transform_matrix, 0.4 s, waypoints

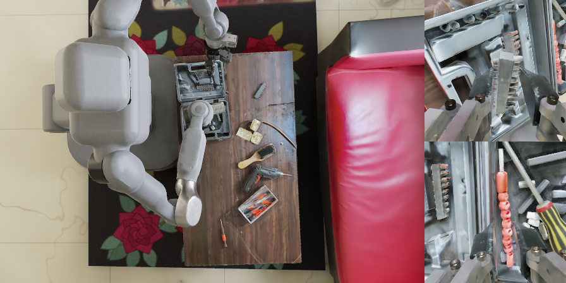R 232 -1 68, -2 15 -99, 21 -97 -15, 20. L 266 145 92, -9 -45 -89, -17 -87 46, 25. Camera 327 -140 1992, -3 0 -100, 100 -1 -3
right matrix: 0.977 0.213 -0.025 0.232 0.214 -0.966 0.146 -0.001 0.007 -0.148 -0.989 0.068; gripper: 0.020
left matrix: 0.982 -0.168 -0.091 0.266 -0.191 -0.873 -0.448 0.145 -0.005 0.458 -0.889 0.092; gripper: 0.025

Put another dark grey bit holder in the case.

right matrix: 0.784 0.612 0.100 0.388 0.588 -0.785 0.193 0.019 0.196 -0.092 -0.976 0.080; gripper: 0.048
left matrix: 0.980 -0.174 -0.094 0.266 -0.197 -0.873 -0.445 0.146 -0.005 0.455 -0.890 0.092; gripper: 0.000
